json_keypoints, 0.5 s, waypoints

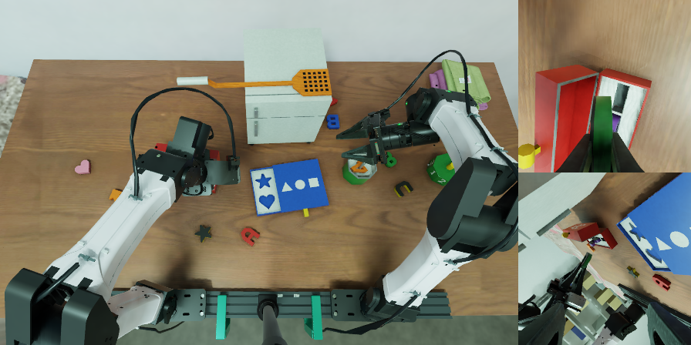R 368 -184 168, 4 86 -51, -59 -39 -71, 49. L 308 157 126, 33 -9 -94, -95 -5 -32, 12. Camera 67 33 794, 34 -1 -94, 0 -100 1
{"right": {"points": [362.2, -287.0, 228.8, 387.9, -170.3, 192.5, 347.1, -197.2, 143.3]}, "left": {"points": [268.8, 168.2, 238.6, 292.9, 156.2, 120.6, 322.8, 157.9, 130.7]}}

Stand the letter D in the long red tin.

{"right": {"points": [363.2, -286.7, 229.4, 388.2, -169.8, 192.7, 346.5, -197.6, 143.2]}, "left": {"points": [279.1, 191.1, 220.2, 298.2, 177.9, 101.8, 322.2, 174.7, 108.7]}}
